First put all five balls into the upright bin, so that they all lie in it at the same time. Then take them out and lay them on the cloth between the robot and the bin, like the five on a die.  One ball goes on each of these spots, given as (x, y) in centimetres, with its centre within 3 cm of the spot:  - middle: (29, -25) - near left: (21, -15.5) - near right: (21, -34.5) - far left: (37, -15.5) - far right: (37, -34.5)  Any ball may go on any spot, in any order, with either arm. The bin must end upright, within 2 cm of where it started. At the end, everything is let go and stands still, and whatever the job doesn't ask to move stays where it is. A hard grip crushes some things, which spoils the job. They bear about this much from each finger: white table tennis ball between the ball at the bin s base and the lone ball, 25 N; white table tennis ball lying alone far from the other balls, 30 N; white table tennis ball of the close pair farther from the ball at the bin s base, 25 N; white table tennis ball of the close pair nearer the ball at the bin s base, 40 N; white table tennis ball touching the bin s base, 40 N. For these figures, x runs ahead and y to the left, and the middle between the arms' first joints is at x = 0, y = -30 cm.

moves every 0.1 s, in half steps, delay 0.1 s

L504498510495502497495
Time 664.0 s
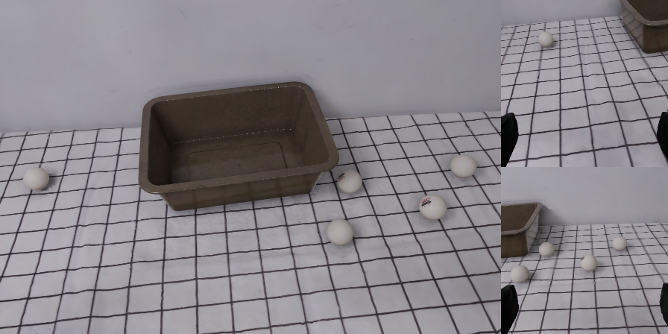C546 R573593301487526596599506512101 L430600297498539592600507499101

L507496520490504495495
L532490543479514491492
L556480562471522488492
L587480573465530488492
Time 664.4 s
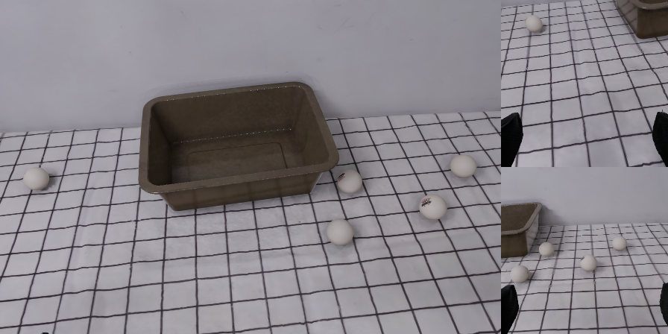C546 R573593301487526596599506512101 L433603300504551586600504493092

L608488576461532489492
L624498573461530491492
L628504569462528499492
L630508565466526500492
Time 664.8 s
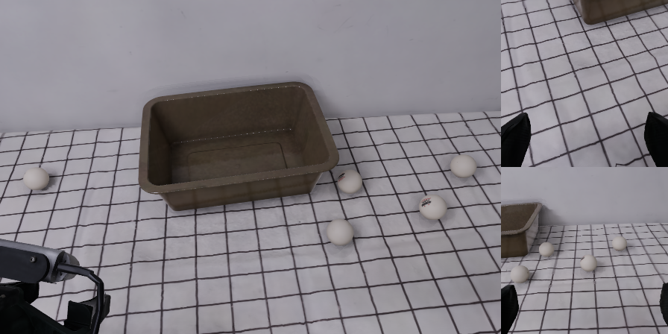C546 R573593301487526596599506512101 L450602311522570568596495474081

L630512559467524502492
L632520552469520503492
L635520550471518504492
L634520548476514502493
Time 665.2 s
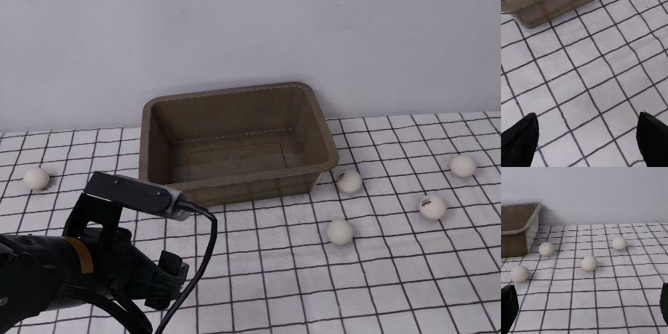C546 R573593301487526596599506512101 L472605321529582550592492461069

L633522547478514506500
L633524547483512504500
L631524545485512505500
L630526546487510503500
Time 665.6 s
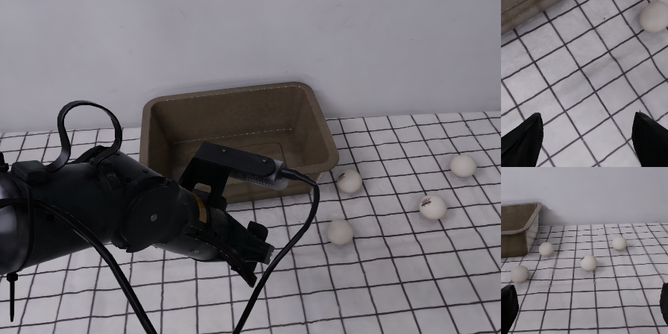C546 R573593301487526596599506512101 L494609329530588538588489455064

L630526546489508502500
L616526542491506502500
L605526539493504501500
L576524530493502501500
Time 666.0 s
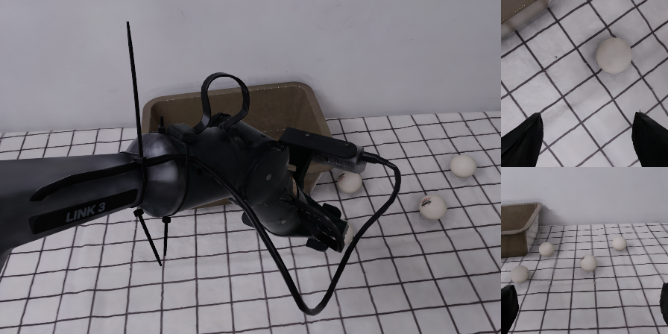C546 R573593301487526596599506512101 L515614338530590531586488451064

L553522525
L527512513
L514504504
L507498499
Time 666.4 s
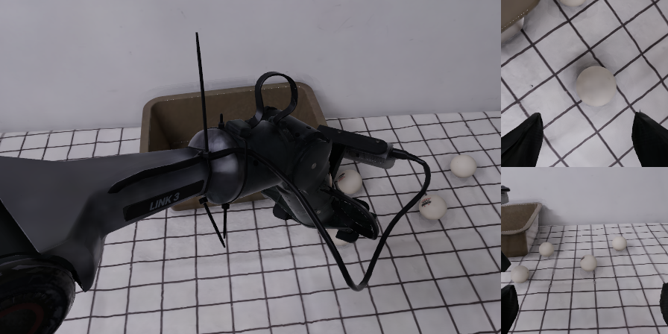C546 R573593301487526596599506512101 L523618342529591529586488450064

L507496499
L507498499
L506498498
L506498498
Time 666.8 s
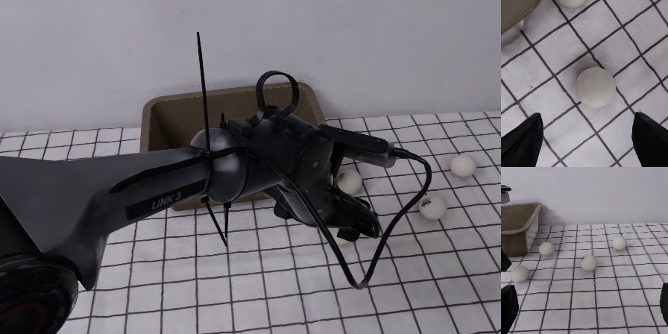C546 R573593301487526596599506512101 L523618342529591529586488450064

L503500497
hold
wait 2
L512520508
L524540516
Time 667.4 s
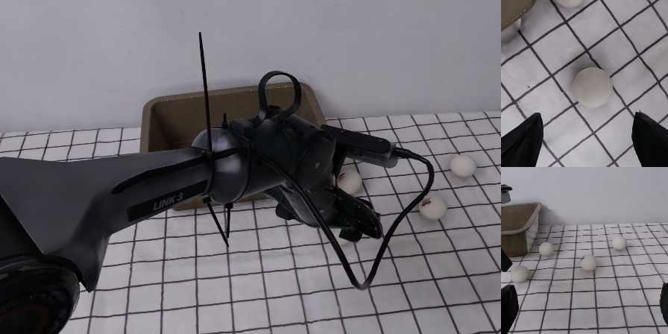C546 R573593301487526596599506512101 L524618342529591529586488450064

L531556524
L534560527
L528550526
L522536523
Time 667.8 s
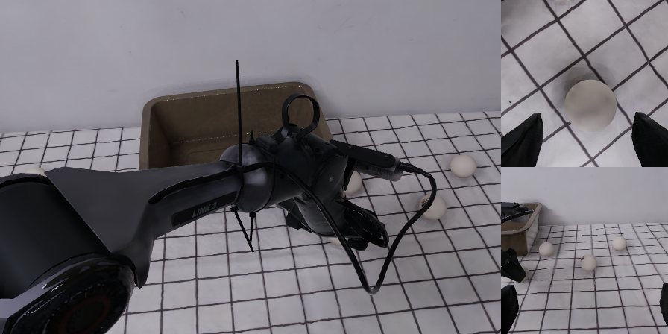C546 R573593301487526596599506512101 L527628344528592527586488451064

L516516515
L510502512505502496500
L508494509505502496495
L507494508505502496495
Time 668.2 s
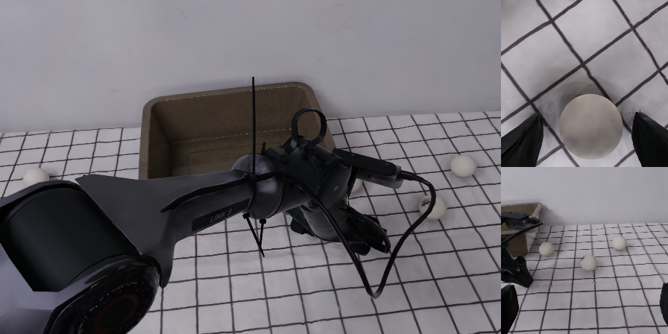C546 R573593301487526596599506512101 L529633346528592527586488451063

L507494508505500496492
L507496508505500496492
R499498508492500499495 L504496505503500497492
R499496520483500496495 L501498502502502499492
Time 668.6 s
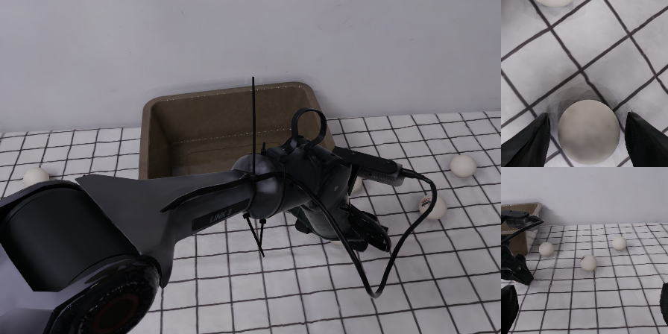C546 R573593301487527595599506512100 L530632347529591528586488451052

R500494545468502493492 L500498500500502500492
R501484565459504493492 L499498498500500500492
R505488588451504492492 L496482495500500500492
R508498601447506490492 L492464494500500500492
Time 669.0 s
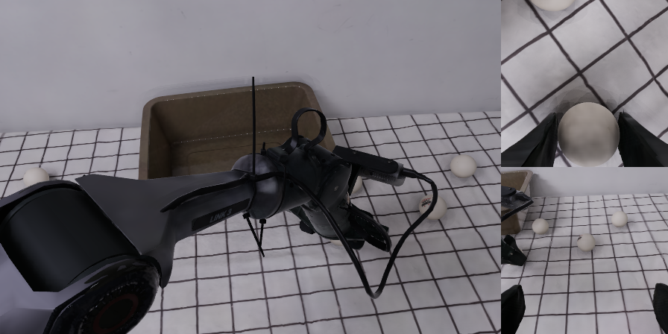C546 R573595307488549587599506510090 L530632347530591528586488450041

R516514616443508489492 L487432491502502499492
R519528623440508491492 L482408489503504497492
R525540627441510493492 L473386499505506496495
R527546630445508495492 L467374510506508495506
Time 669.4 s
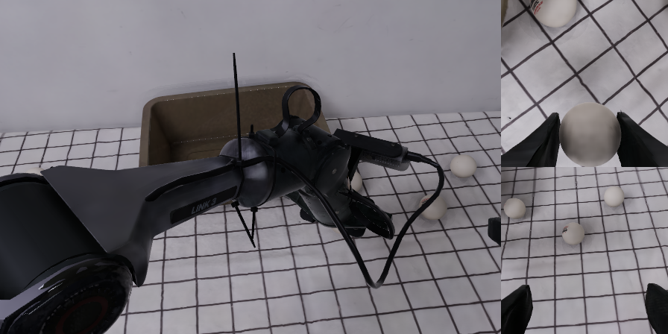C546 R575597326495575566600503504079 L529621346532590530584487448039

R526552628452506497492 L459382541509504495500
R527550630461506497492 L455388570510500494500
R526552628466504498492 L454416600512496492500
R528554627472504498495 L453442614510494494500
